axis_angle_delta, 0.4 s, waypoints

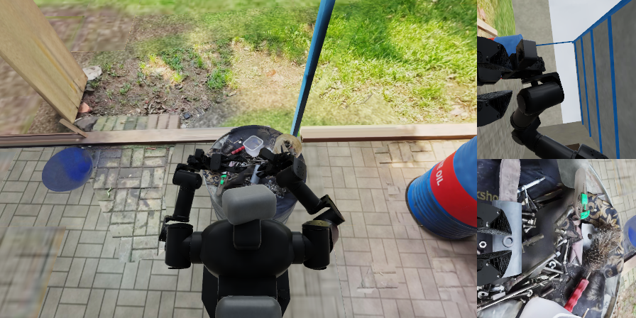R 451 -72 57, 18 53 -83, 95 -31 1, 21. L 399 1 254, -14 -97 18, -98 12 -14, 26. Camera -150 11 1316, 48 2 -88, 0 -100 -2

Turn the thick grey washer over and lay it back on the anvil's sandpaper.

right position: -0.1 0.1 -0.2; rotation: 0.43 0.66 0.62 0.8; gripper: 0.7
left position: 0.0 0.0 0.0
